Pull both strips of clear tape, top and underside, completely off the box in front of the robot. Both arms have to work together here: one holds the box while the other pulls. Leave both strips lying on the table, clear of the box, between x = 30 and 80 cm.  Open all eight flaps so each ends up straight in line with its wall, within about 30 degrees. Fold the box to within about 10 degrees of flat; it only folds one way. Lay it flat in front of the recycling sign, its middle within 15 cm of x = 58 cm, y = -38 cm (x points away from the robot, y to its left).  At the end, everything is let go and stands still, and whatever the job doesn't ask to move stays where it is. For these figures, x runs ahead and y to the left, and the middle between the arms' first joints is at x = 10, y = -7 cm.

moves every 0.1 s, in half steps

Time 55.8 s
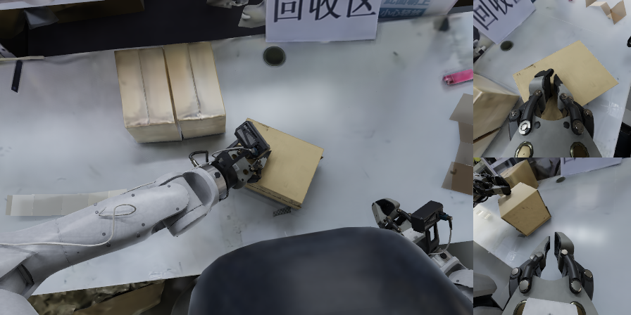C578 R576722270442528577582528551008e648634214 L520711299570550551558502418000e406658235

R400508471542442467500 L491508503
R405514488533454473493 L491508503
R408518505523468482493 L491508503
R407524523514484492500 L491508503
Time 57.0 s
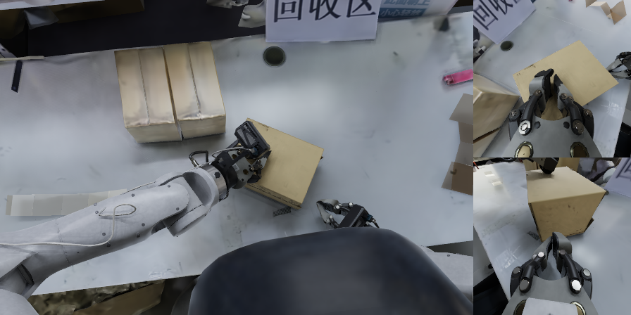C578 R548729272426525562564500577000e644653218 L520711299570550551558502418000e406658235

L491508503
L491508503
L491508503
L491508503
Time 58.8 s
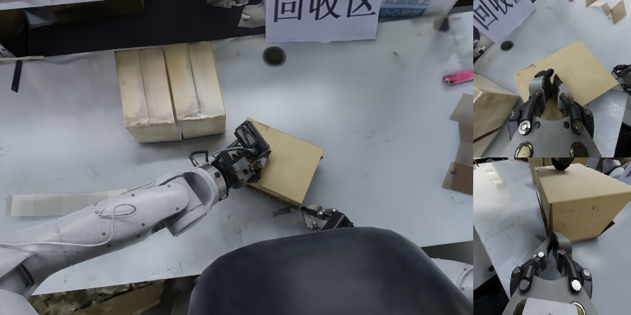C578 R538732269426525562564499577000e641661219 L520711299570550551558502418000e406658235

R486502475 L492510501
R486502473 L492510501
R483502469 L492510501
R486502477 L492510501
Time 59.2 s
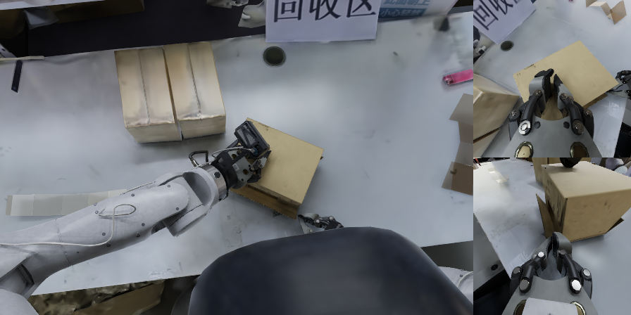C578 R537733264426525562564499577000e641662218 L520711299570550551558502418000e406658235

R486498475 L492510501
R487494471 L492510501
R487494471 L492510501
R494486487 L492510501
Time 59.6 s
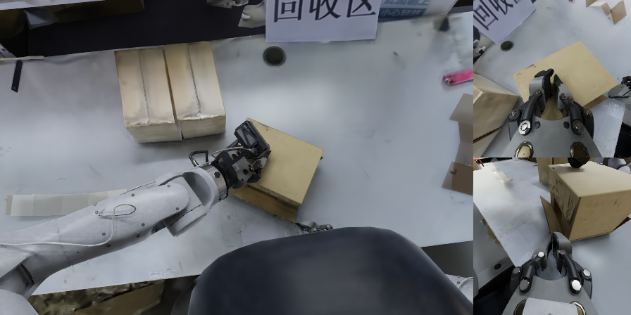C578 R535732260426525562564500577000e641662217 L520711299570550551558502418000e406658235

R502476498 L492510501
R509472506 L492510501
R509470508 L492510501
R505478507 L492510501
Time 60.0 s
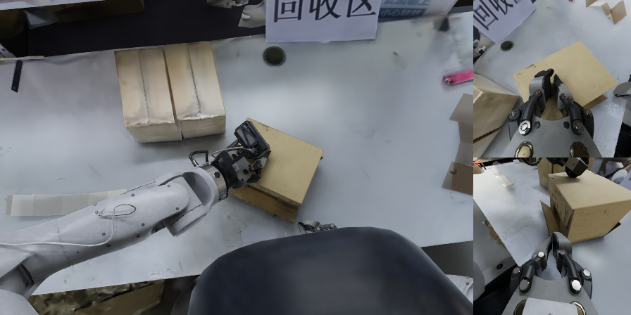C578 R536727260426525562564500577000e642659217 L520711299570550551558502418000e406658235

R494492511 L492510501
R483500517 L492510501
R474500520 L492510501
R474500522 L492510501
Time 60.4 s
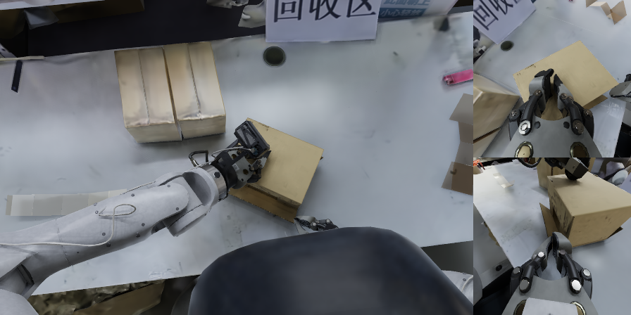C578 R533727263426525562564500577000e641661218 L520711299570550551558502418000e406658235

R476500520e490524496 L492510501
R484510513e489524494 L492510501
R489522502 L492510501
R492528499 L492510501
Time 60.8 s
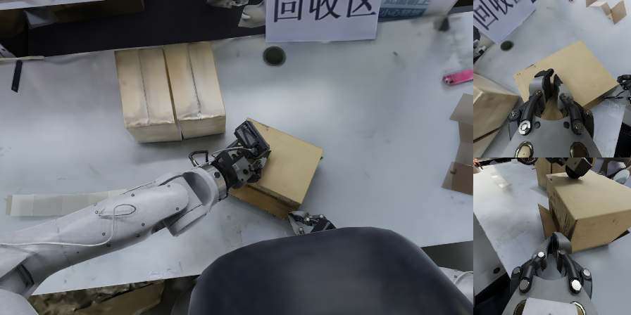C578 R530730266426525562564499577000e639665218 L520711299570550551558502418000e406658235

R490526498 L492510501
R491526494 L492510501
R489528492 L492510501
R488530490 L492510501
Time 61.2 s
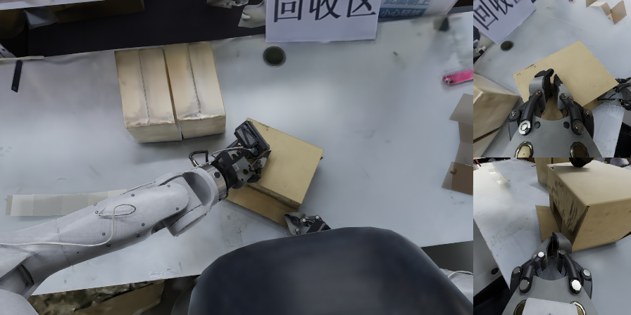C578 R529735265426524562564499577000e637669217 L520711299570550551558502418000e406658235

R490522490 L492510501
R504504490 L492510501
R518492491 L492510501
R526488488 L492510501
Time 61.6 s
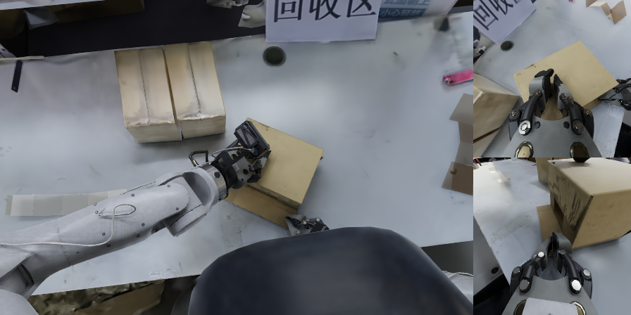C578 R531735264426524562564499577000e638668217 L520711299570550551558502418000e406658235

R526490488 L492510501
R526490488 L492510501
R526488490 L492510501
R522490490 L492510501
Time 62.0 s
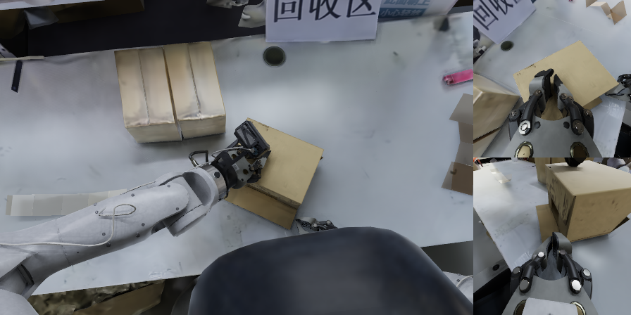C578 R535733262426524562564499577000e640664216 L520711299570550551558502418000e406658235

R523492498 L492510501
R524492504 L492510501
R527490511 L492510501
R526490513 L492510501
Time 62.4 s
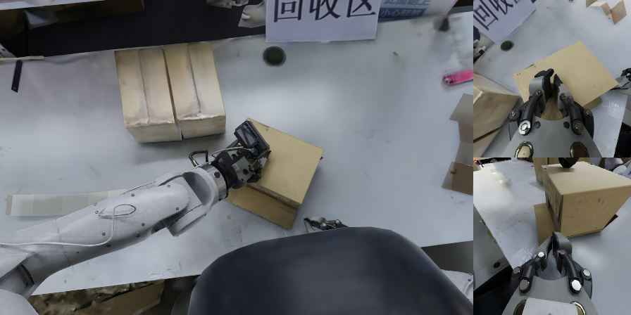C578 R541731263425525562564500577000e642659216 L520711299570550551558502418000e406658235

R522490514 L492510501
R515494519 L492510501
R512496526 L492510501
R511498532 L492510501
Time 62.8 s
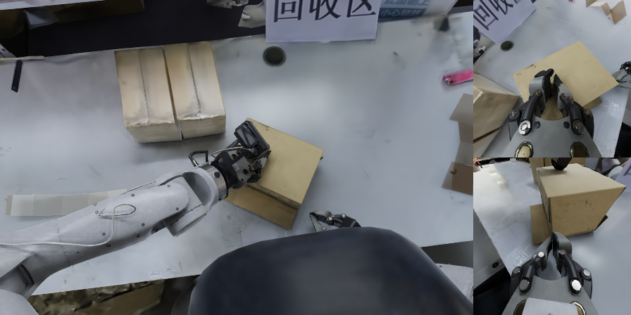C578 R543731266425525562564500577000e643656216 L520711299570550551558502418000e406658235

R511500532 L492510501
R511500532 L492510501
R511500532 L492510501
R509500528 L492510501
